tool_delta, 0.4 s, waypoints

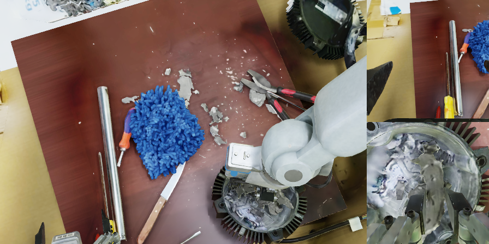R 153 1130 205, -4 100 0, 14 0 99, 23. L -191 985 126, -19 57 80, 97 1 22, 101. Camera 1194, 0 96 29, 100 0 0

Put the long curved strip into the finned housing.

R499503501499500501513
